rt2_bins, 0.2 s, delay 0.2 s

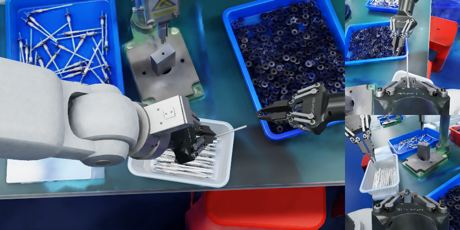R 421 -183 92, 9 82 -57, 95 -24 -19, 14. L 362 -83 148, 17 -56 -81, -98 -20 -7, 6. Camera 125 -11 1015, 30 0 -95, -1 -100 0

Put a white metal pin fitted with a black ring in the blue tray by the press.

0 117 135 131 139 129 138 255 130 124 135 115 126 135 255
